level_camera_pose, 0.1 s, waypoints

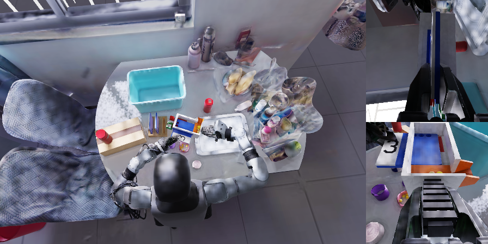R 99 896 317, -91 34 25, 27 1 96, 22. L -31 889 283, 82 10 56, -13 99 2, 8. Camera 1068, -1 93 37, 100 1 0
R525724329409534525527501596022 L492722321582510556487599502008

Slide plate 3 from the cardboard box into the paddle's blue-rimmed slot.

R525724330409534525527501596000 L493722322582509556487599503005
